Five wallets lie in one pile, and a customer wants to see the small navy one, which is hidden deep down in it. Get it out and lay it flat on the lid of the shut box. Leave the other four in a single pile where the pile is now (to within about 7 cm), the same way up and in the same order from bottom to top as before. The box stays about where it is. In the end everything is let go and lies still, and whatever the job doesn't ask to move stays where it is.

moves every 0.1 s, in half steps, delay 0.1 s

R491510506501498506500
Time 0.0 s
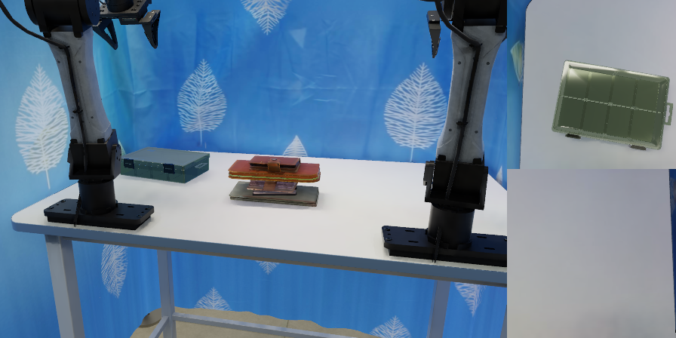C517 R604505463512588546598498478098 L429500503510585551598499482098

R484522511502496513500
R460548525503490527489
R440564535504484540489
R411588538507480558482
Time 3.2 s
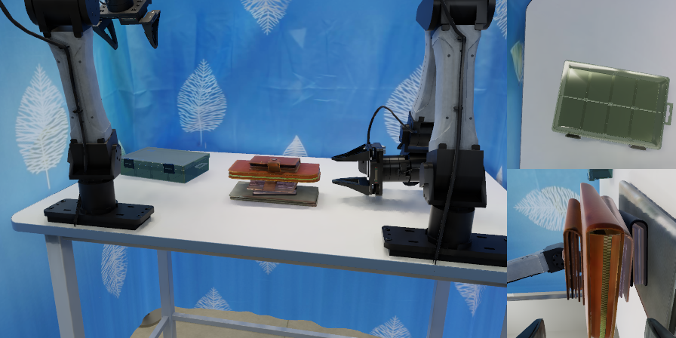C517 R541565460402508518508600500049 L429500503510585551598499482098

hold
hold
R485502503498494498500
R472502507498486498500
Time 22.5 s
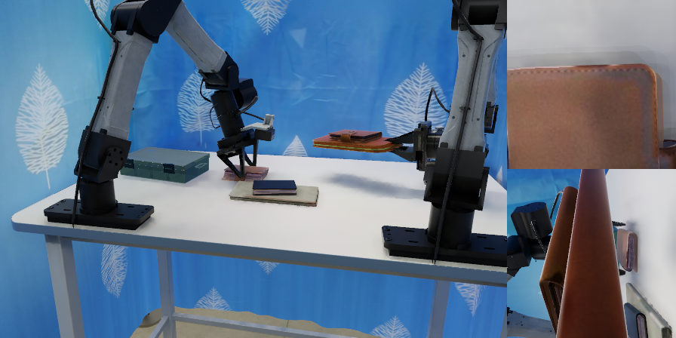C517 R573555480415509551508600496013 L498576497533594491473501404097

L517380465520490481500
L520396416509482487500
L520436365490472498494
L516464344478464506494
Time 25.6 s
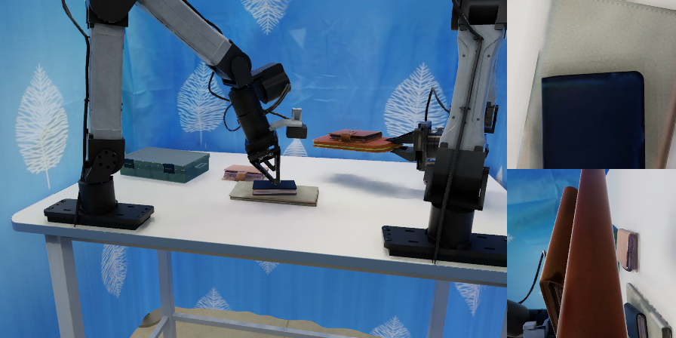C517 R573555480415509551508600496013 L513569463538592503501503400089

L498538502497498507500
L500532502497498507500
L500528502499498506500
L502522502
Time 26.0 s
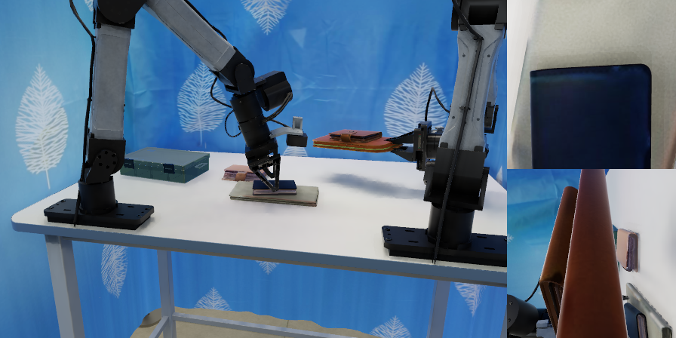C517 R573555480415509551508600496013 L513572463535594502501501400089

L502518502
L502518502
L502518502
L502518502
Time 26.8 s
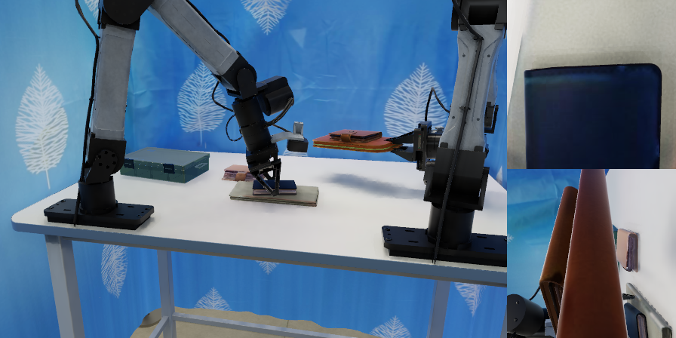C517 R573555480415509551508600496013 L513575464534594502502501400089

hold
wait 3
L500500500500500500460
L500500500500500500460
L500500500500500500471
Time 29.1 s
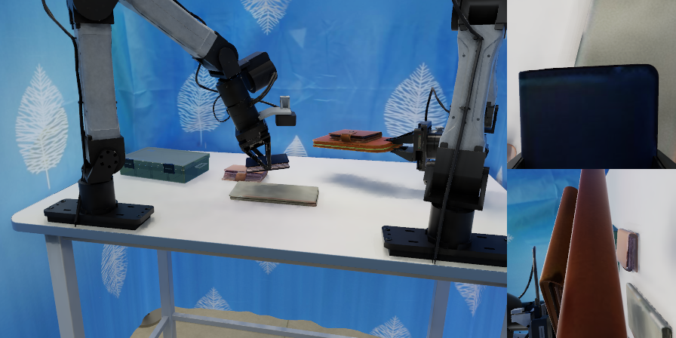C517 R573555480415509551508600496013 L506562471542590509506507400057

L363464577512514502490
L367462576514518501490
L369462576515520499490
L371462575516522501490
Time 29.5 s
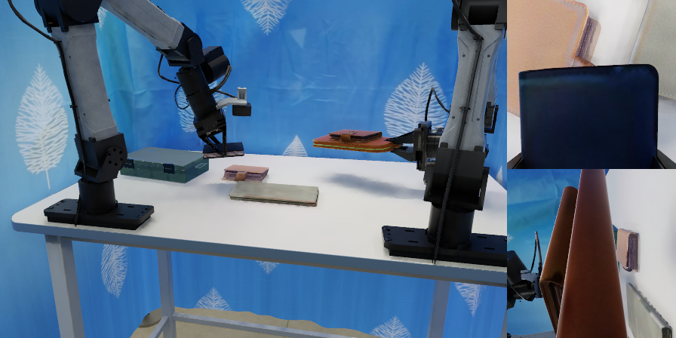C517 R573555480415509551508600496013 L480559486536592513511510401057

L374456579518522500490
L383446589523522498490
L384450591520522500490
L407480569510522500490
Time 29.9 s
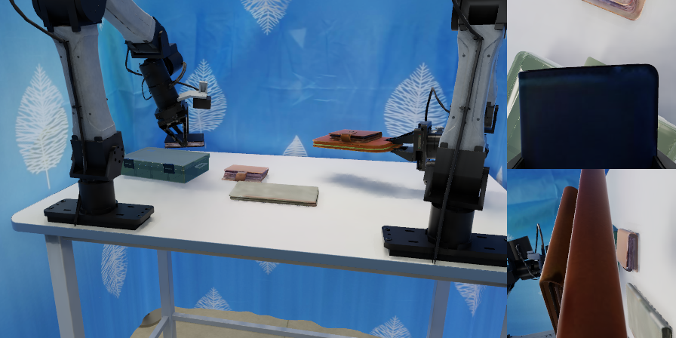C517 R573555480415509551508600496013 L456555499533593516511514402057

L430502554502522498490
L468520526494520497490
L491526515491516494490
L503518507493512495490
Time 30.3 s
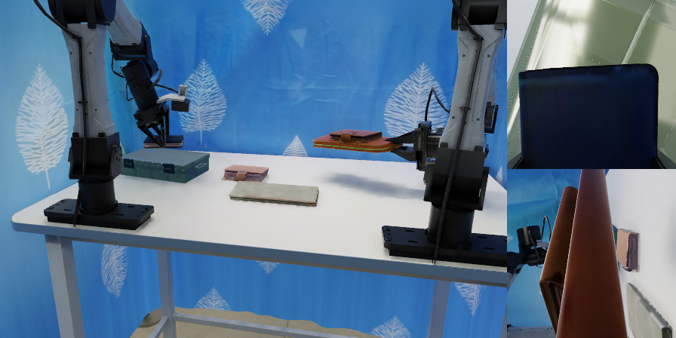C517 R573555480415509551508600496013 L444560506531594511505509401057

L505510507493508493490
L504500509497506493490
L504496509499504494490
L502488511501502494490
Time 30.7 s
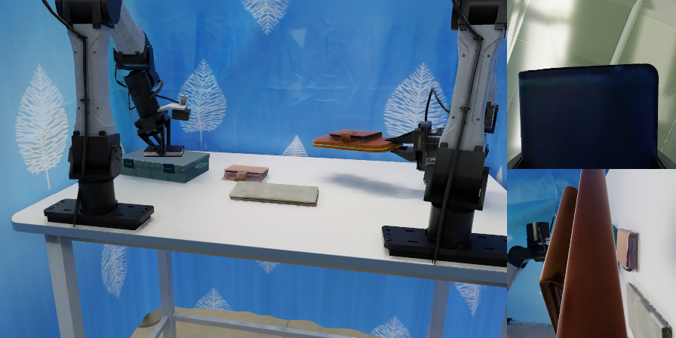C517 R573555480415509551508600496013 L444565505532595504502503400057

L504484511503502494490
L504482513505502493490
L502482511505502493490
L502482511505502493490
L504482511505502495490
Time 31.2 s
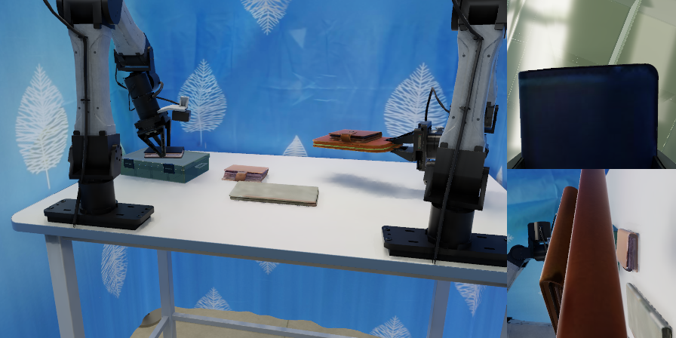C517 R573555480415509551508600496013 L444565505532595503502502400057

L504484511503502494490
L503488507
L502494502
hold
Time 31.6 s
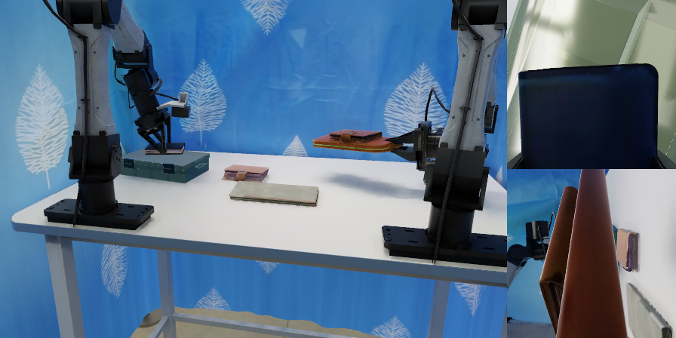C517 R573555480415509551508600496013 L445563506534594504501504400057

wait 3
L498506500
L498512498496500501490
L499516496
L499518496494500501490
L499514496496500501527
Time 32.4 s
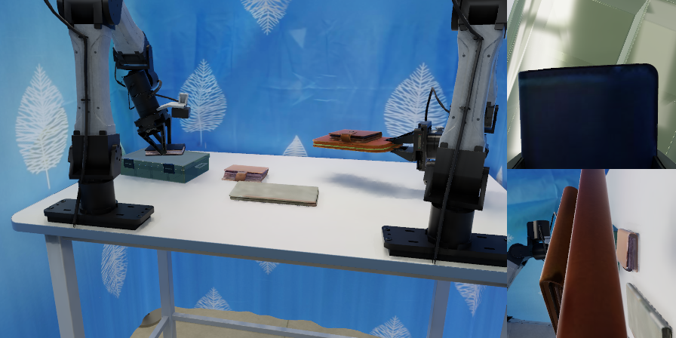C517 R573555480415509551508600496013 L445564506535594503501502400057

L499512496496500501527
L498508498498500502518
L500508498
L500508498
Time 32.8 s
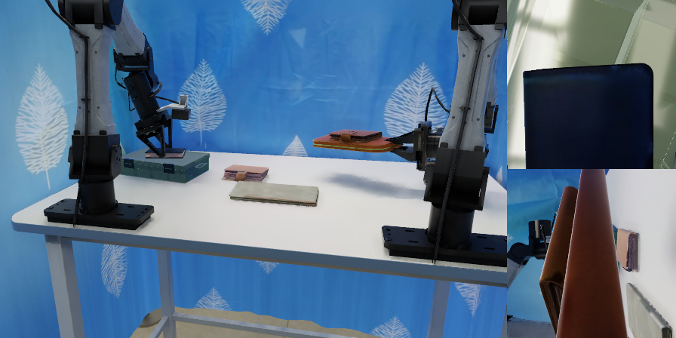C517 R573555480415509551508600496013 L445565506535594501501501400083

L498508498
L498500498500500500500
L500490500504500501500
L500468502512500500500
L499448504520500500500
L507406507537502499500
L515378507547504499500
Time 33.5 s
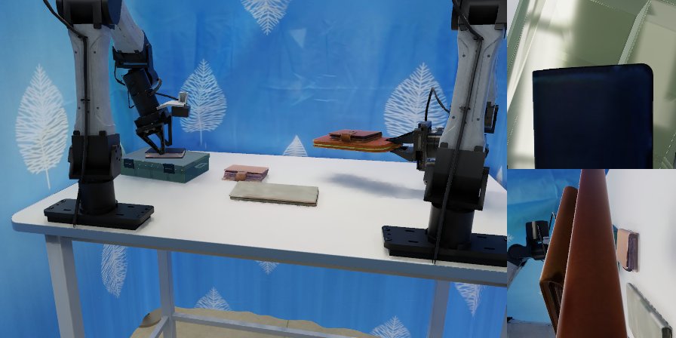C517 R573555480415509551508600496013 L445561507535594506501506400083

L573412492527514497506
L627456478503524496506
L661500468478528498507
L663520469470524498505
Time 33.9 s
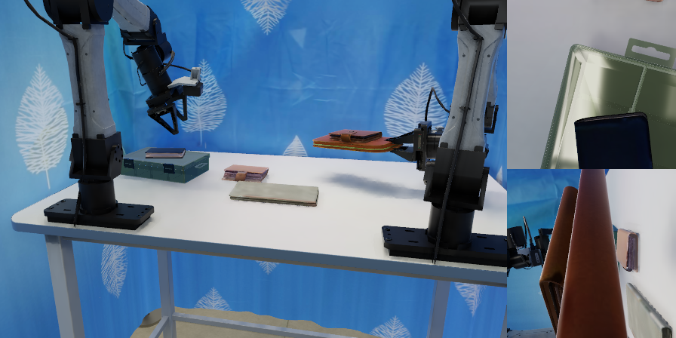C517 R573555480415509551508600496013 L458548505538591514489520403089

L643522475470516498506
L627518476474512499500
L591506483480506498500
L566502486486504497500
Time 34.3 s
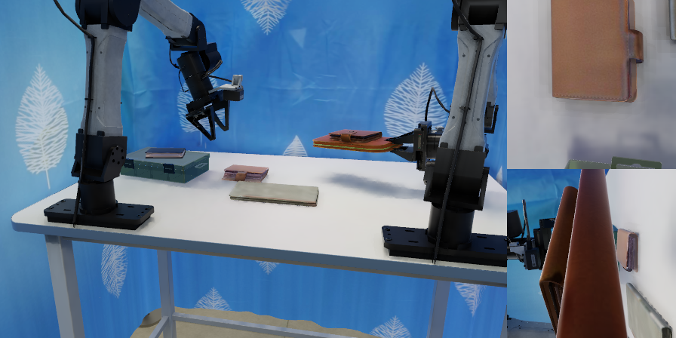C517 R573555480415509551508600496013 L480553501538592496475506403096

L536498493493500497500
L519496496
L511496496
L509496496
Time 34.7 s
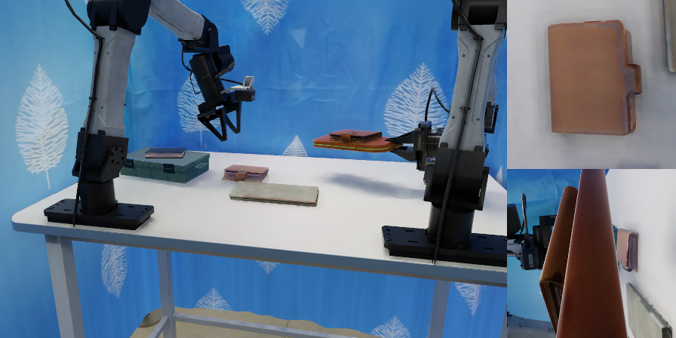C517 R573555480415509551508600496013 L487553500539592490472501404096

L509496496
L507498495
L505498497
hold
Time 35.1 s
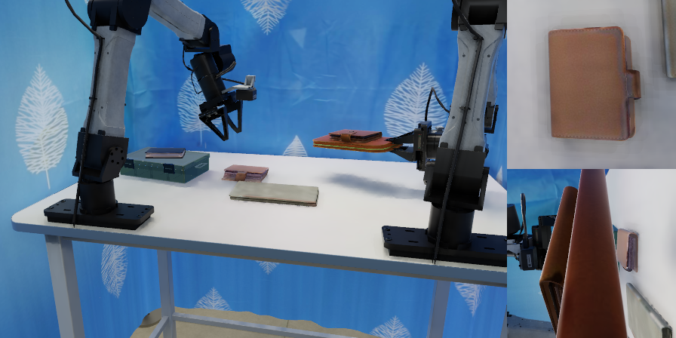C517 R573555480415509551508600496013 L488553500539591490473501404096

hold
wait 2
L506510499
L515522499504500501500
L531548498508500502500
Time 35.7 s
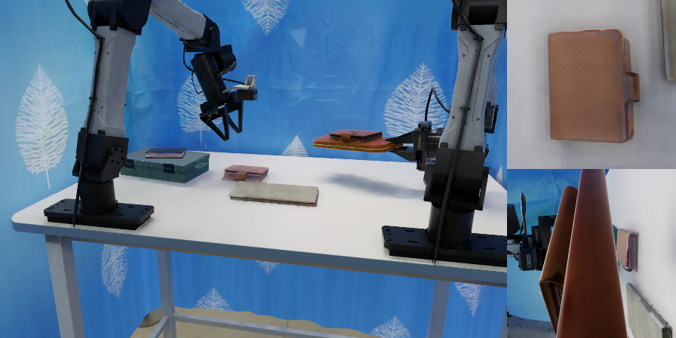C517 R573555480415509551508600496013 L489553500540591490473501404096

L542576494512498502500
L532600484504496509500
L520608480499494514500
L500596482495494517500
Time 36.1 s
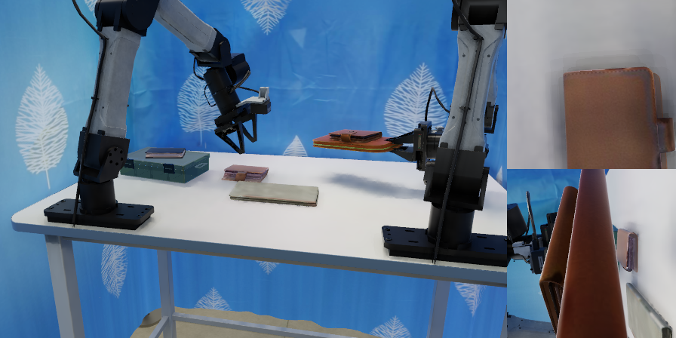C517 R573555480415509551508600496013 L499562500543590496471509405096

L485580483492494519500
L478562490493494517500
L479550494493496513500
L481540492496498511500
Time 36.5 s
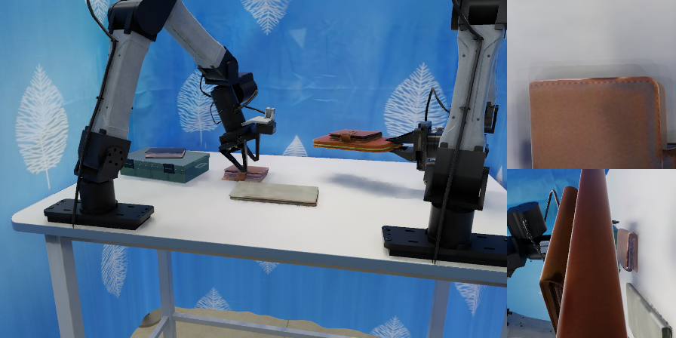C517 R573555480415509551508600496013 L499572498537593493473504404096

L483534495496498509500
L485526495498498508500
L486520497501498506500
L486516497
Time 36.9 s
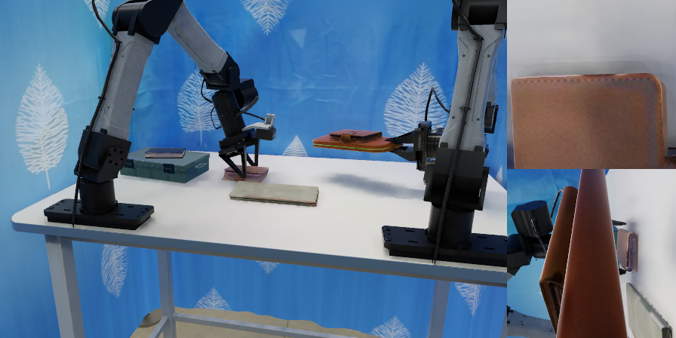C517 R573555480415509551508600496013 L499576497535593490473500404096

L486516497
L486516497
L487516495
L489512496
L492508498
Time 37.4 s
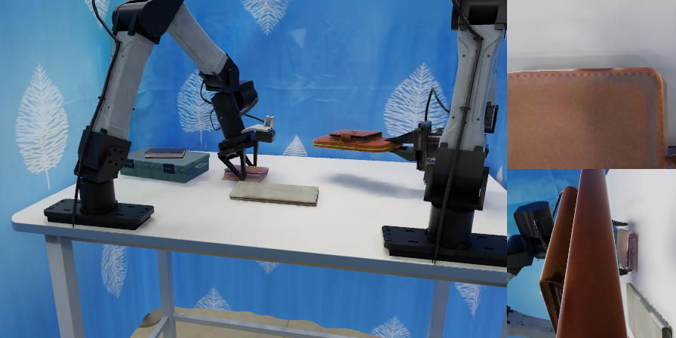C517 R573555480415509551508600496013 L498577497534594491474500404096

L496502501
hold
hold
hold
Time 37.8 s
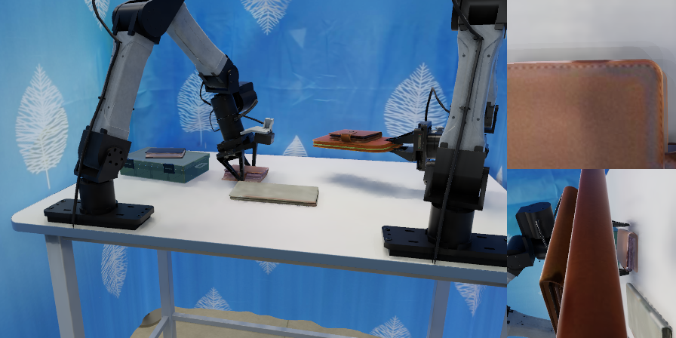C517 R573555480415509551508600496013 L497578497532594491474500403096

L500498500500500500460
L500498500500500500460
L500498500500500500474
L500498500500500500478
